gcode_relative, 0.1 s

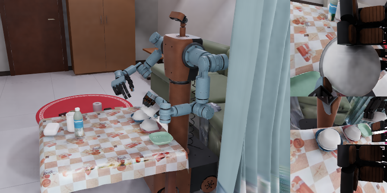R 345 -121 212, -55 15 -82, -59 -77 25, 95, tips -76 -58 118, -101 -165 116, -78 -178 112, -14 -81 60, 5 -92 52. L 278 148 167, 45 -1 -89, 16 -98 9, 106, tips -72 52 118, -97 172 112, -72 181 110, -12 82 61, 8 92 54. Camera 905 1736 894, -32 -88 -34, -94 34 0

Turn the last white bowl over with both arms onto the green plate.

T1 G91 G1 X2.6 Y-4.9 Z-1.0 A-2.2 B-6.2 C1.6 S100.4
T2 G91 G1 X-4.6 Y24.4 Z-9.4 A-0.2 B5.1 C6.5 S57.3
